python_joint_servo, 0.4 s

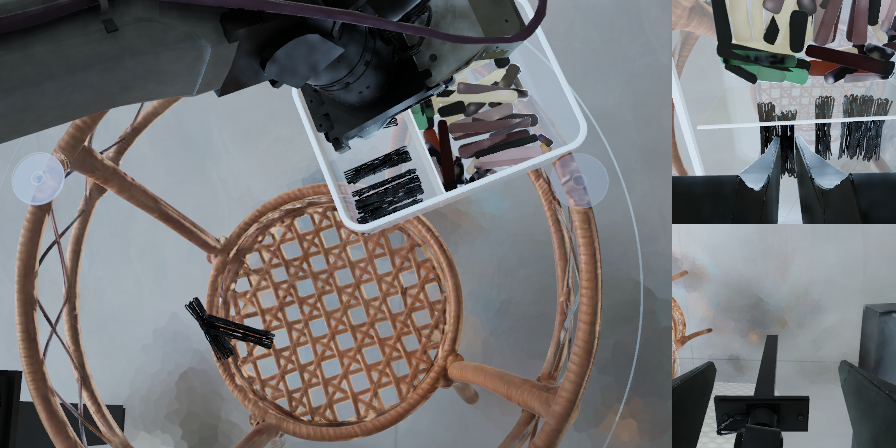R joints -10 85 111 -86 -5 -10, 275 -439 323, 50 0 -87, 2 -100 1, 87. L joints -57 124 95 -41 7 10, 243 8 39, 9 -34 -94, -93 -37 5, 10. Camera 13 -29 700, 21 9 -97, 2 -100 -9
right.servo_j([-0.179, 1.477, 1.930, -1.509, -0.090, -0.171])
right.gripper.move(0.087)
left.servo_j([-0.990, 2.164, 1.659, -0.719, 0.117, 0.174])
left.gripper.move(0.010)

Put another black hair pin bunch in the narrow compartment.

left.servo_j([-0.991, 2.204, 1.658, -0.698, 0.099, 0.188])
left.gripper.move(0.000)
